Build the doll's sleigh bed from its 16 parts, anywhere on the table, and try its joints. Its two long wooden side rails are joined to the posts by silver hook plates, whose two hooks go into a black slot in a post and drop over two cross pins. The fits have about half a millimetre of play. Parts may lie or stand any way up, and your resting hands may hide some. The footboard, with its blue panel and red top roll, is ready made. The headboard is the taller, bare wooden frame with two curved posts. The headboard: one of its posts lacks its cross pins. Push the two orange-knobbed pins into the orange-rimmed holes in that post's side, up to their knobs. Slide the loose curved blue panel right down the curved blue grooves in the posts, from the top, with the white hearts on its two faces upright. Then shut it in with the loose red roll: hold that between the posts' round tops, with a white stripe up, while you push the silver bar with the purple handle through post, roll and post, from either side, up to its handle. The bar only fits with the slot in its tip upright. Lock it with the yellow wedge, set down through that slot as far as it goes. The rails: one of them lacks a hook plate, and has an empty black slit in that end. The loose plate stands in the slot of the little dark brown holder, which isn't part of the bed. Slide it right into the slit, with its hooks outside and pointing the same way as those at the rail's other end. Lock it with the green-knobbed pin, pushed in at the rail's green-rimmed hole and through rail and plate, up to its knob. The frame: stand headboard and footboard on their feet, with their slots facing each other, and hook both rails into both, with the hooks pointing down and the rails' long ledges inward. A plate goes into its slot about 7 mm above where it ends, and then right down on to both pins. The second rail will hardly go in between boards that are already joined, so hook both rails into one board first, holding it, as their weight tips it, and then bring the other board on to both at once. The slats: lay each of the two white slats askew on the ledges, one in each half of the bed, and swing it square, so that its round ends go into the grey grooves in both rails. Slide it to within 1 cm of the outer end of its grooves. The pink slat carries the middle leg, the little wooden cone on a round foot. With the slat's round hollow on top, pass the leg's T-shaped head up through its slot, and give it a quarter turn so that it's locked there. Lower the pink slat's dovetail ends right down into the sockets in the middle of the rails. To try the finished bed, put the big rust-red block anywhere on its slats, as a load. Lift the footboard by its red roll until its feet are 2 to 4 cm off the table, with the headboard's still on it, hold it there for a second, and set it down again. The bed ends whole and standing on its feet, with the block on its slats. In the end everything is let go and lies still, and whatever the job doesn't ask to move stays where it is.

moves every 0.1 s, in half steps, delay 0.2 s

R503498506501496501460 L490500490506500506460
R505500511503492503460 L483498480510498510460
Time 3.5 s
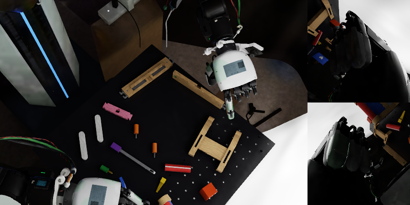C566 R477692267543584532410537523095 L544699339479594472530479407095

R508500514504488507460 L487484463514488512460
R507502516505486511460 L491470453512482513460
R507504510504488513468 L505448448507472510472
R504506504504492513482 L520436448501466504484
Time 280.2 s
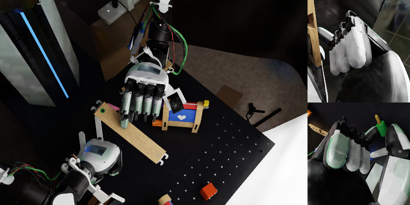C566 R460726296471594517450500414012 L479671310437531429508412454008

R504504507500500500504
R504504507
R504504507
R504504507
R504504507
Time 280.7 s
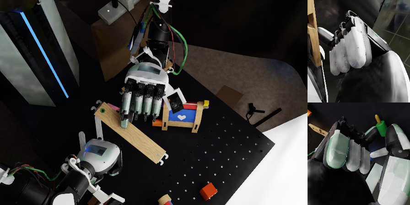C566 R460726296471594518450500414012 L479671310437531429508412454008

R504504507
R504504507
R504504507
R504504507
R504504507
R504504507
R504504507
R504504507
R504504507
R503484506 L501500507500498500496
R501464504 L505500514499496499496
R499450501504508502500 L504502518499494499496
R497442491508518503500 L507502519500494497496
R492448486511528506500 L505502520501494499496
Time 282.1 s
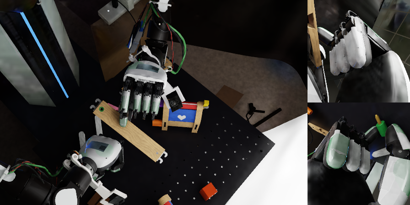C566 R461723298469594518450500413012 L479671312438531428507411455008

R489452488514534506500 L505500523501494499496
R487454493515536507500 L506500527499492499496
R485454493517536509500 L508500528500492497496
R487454493520534509500 L506502530501492499496
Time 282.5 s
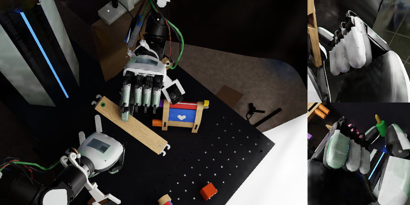C566 R461715299470590532435505424012 L480672315442532426508411455008

R489454494520534509500 L506500530500492497496
R492456494520534509500 L506500530500492497496
R492456497522532509500 L508500528501492499496
R492456497522532509500 L508500526501492499496
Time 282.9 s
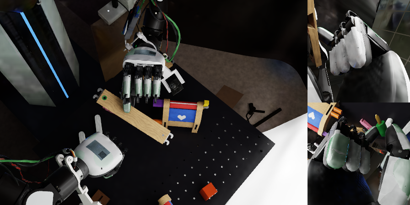C566 R460707300473581551419509443012 L481672320446533422508411456008

R492458497522532509500 L507500524501492499496
R494456500524530508500 L504500521501494499496
R493458501525530509500 L504502518501494499496
R493458501527530511500 L504500516
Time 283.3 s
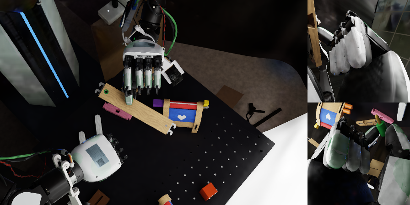C566 R460700302480569569408511463012 L482672325451534420510411456008

R493460501528528509500 L504500516501496499496
R494460503527526508500 L504500510
R493464504527526511500 L504500504
R494464506528526512500
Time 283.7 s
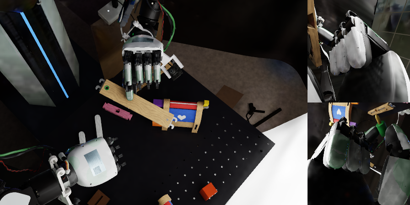C566 R461692304491553584402510484012 L482672328454535419510411456008

R497462506529526511500
R498462507531524509500
R497462508531522509500
R497462508531522509500
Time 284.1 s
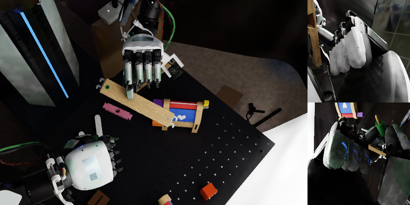C566 R462686306503534594400503502012 L482672328454536419510411456008

R500462508531522509500
R501462510531520509500
R500462511534520509500
R501462513534518509500
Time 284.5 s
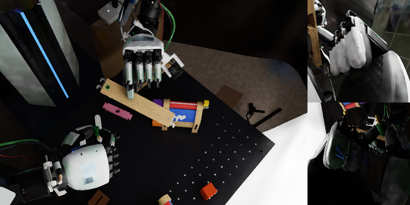C566 R463679309516512598402494517012 L482672328454536419510411456008

R501464513534518509500
R502464514534516509500
R501464516534516509500
R504464516534516509500
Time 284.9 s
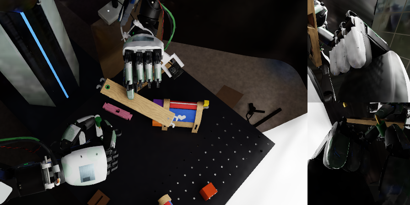C566 R465672312528490595405482526012 L482672328454536419510411456008

R504462516535516508500
R504464516535514508500
R504464518537512509500
R507462519535512508500
